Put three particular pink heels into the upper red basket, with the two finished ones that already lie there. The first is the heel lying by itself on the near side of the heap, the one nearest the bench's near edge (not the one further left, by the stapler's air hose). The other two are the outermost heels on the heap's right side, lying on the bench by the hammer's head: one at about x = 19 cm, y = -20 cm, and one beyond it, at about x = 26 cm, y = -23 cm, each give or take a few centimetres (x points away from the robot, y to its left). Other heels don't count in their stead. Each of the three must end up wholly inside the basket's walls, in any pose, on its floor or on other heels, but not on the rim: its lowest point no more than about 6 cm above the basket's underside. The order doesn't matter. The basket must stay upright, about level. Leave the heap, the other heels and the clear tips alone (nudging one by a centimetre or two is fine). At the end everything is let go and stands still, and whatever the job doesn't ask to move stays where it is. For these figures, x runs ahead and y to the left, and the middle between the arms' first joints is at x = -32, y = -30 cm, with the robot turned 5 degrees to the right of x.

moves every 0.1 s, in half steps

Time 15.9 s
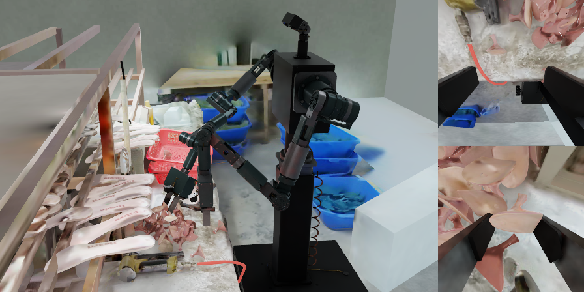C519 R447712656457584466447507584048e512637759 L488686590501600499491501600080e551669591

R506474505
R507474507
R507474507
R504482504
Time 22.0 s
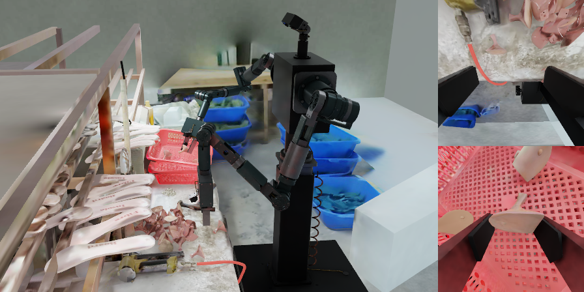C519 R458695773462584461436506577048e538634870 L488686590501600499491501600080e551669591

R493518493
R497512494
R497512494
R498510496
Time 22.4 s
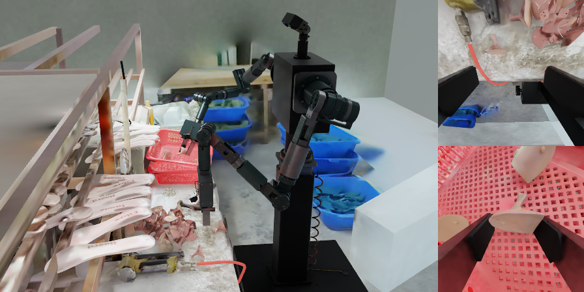C519 R457697772461584461436506577048e537636869 L488686590501600499491501600080e551669591

R498508498e492492501
R498504500500500500516e492490501
R498498500500500500516
R500498500500500500507
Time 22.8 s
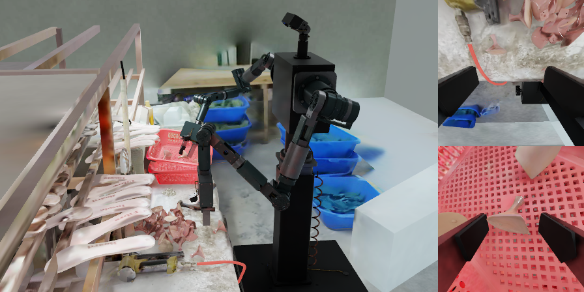C519 R458699772462584461435506576063e537635869 L488686590501600499491501600080e551669591

hold
hold
hold
R504490502
R507480507
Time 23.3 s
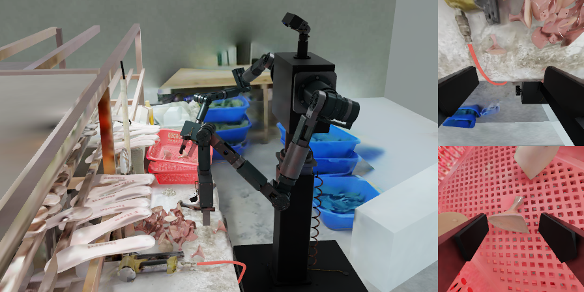C519 R458698772462584461436506576063e537634870 L488686590501600499491501600080e551669591

R507474511
R507474511
R509474511
R509474511e498466516
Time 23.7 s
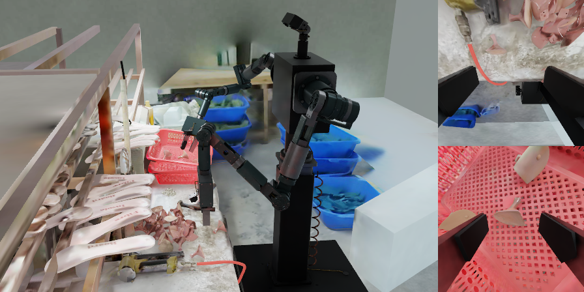C519 R460692774462584461436506576063e537630872 L488686590501600499491501600080e551669591

R507474511e496464516
R507476511
R503486506
R500496502
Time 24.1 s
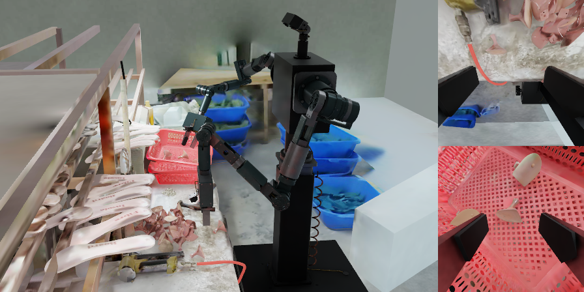C519 R461688776462584461436506576063e537625875 L488686590501600499491501600080e551669591

hold
hold
R495494506502500498500e494496499
R486474523509502493500e478484496
R474446540515504489500e460468494
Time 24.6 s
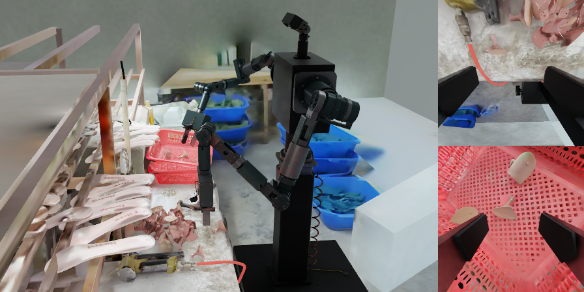C519 R460685779465587466437505577063e534623874 L488686590501600499491501600080e551669591

R469420549519504488500e453454491
R473410551519504488500e453448491
R482416542517502490500e463452492
R491442527511500495500e476466496
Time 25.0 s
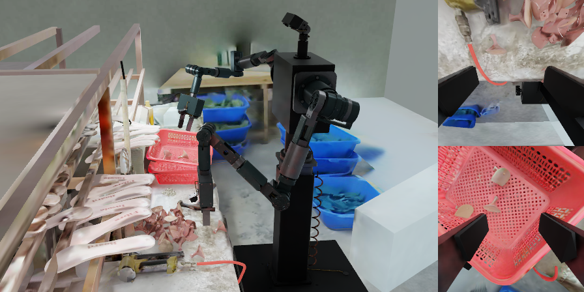C519 R456669789472594478439500579063e526614873 L488686590501600499491501600080e551669591

R495474508e492486499
R498494502
hold
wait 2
L505510515500496498500e505506513
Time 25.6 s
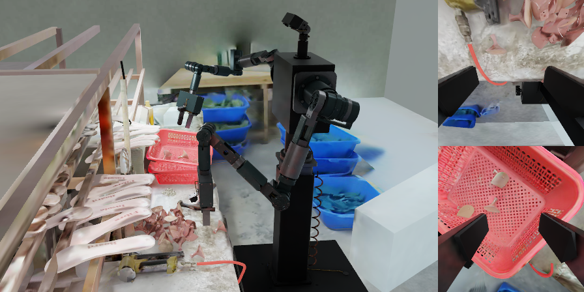C519 R455667789472594479439500579063e525612873 L488686590501600499491501600080e551669591

L517532552500482496500e519518546
L534550596503468494500e538530584
L550556624505460492500e551532608
L553550628505458492500e555524614
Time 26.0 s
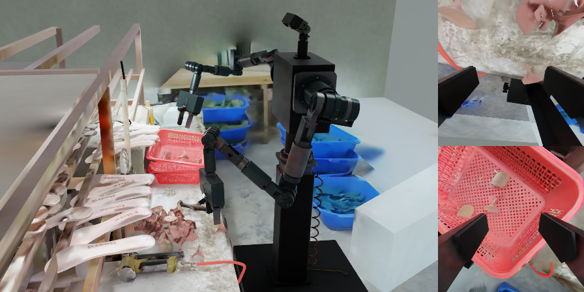C519 R455667789472594479439500579063e525612873 L496696610505600501465501594080e558674608

L547534611505464492500e548514599
L533518572503476494500e532506564
L515506530502492498500e513502526
L503500508
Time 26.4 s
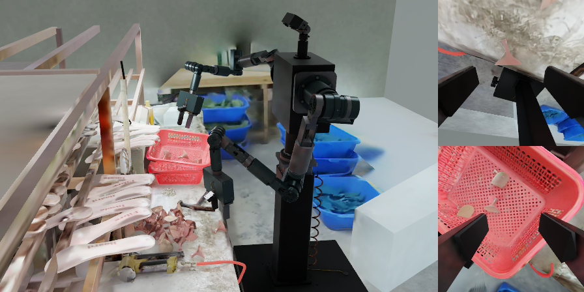C519 R455667789472594479439500579063e525612873 L501699623508600504452500588080e564676621

hold
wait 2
L500512498500500500495
L500524498500500500495
L502520498500500500492e510508465
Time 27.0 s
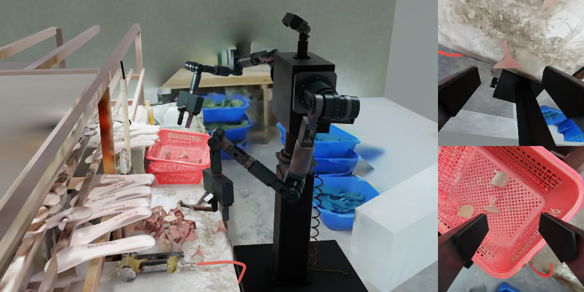C519 R455667789472594479439500579063e525612873 L501701623507600505452499588073e566676620

L504520498498500500492e509508455
L503526492498502500493
L503520494500500500495
L502520498
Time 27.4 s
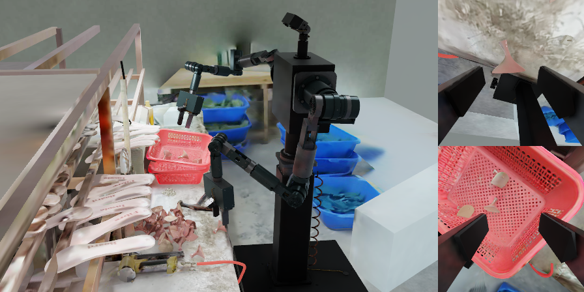C519 R455667789472594479439500579063e525612873 L501706623507600504453499588064e568678614

L502526500e509504467
L502520500e506504462
L502518496
L502524500
